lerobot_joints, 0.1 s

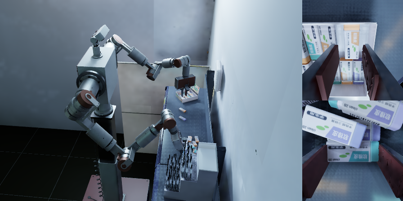R joints 138 -81 -103 -89 19 113 7, 551 -271 17, 34 6 -94, 17 -99 0, 52. L joints -136 -83 133 -88 -38 117 13, 559 297 55, 0 1 -100, -88 -47 0, 24. Camera 496 -1561 1259, -8 82 -56, 99 10 0
{"right_j1.pos": 137.6, "right_j2.pos": -81.4, "right_j3.pos": -103.3, "right_j4.pos": -89.2, "right_j5.pos": 18.8, "right_j6.pos": 113.1, "right_j7.pos": 6.6, "right_grip.pos": 62, "left_j1.pos": -136.4, "left_j2.pos": -82.8, "left_j3.pos": 132.7, "left_j4.pos": -88.2, "left_j5.pos": -38.3, "left_j6.pos": 117.4, "left_j7.pos": 13.4, "left_grip.pos": 29}

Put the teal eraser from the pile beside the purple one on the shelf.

{"right_j1.pos": 137.0, "right_j2.pos": -81.2, "right_j3.pos": -102.8, "right_j4.pos": -92.4, "right_j5.pos": 19.0, "right_j6.pos": 115.5, "right_j7.pos": 7.0, "right_grip.pos": 48, "left_j1.pos": -135.8, "left_j2.pos": -83.1, "left_j3.pos": 133.0, "left_j4.pos": -89.7, "left_j5.pos": -38.1, "left_j6.pos": 118.1, "left_j7.pos": 11.7, "left_grip.pos": 54}
